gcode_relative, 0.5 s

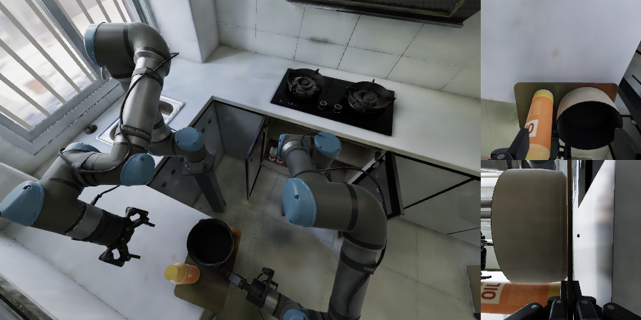R -501 105 47, 41 91 3, 2 2 -100, 7. L -443 326 268, -6 -36 -93, 99 -15 0, 87. Camera -506 6 881, 52 7 -85, 8 -100 -4

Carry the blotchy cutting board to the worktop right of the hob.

T1 G91 G1 X-6.0 Y-22.9 Z72.4 A0.7 B-0.4 C-5.1 S0.0
T2 G91 G1 X0.0 Y0.0 Z0.0 A0.0 B0.0 C0.0 S87.6
